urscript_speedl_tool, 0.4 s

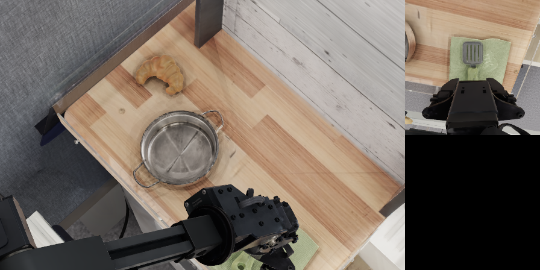R 52 709 130, -1 100 0, 83 1 -56, 41. Camera 756, 0 93 36, 100 0 0

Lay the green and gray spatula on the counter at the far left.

speedl(in_tool([0.004, 0.002, 0.046, 0.00, 0.01, 0.00]), a=5)
rq_move(60)
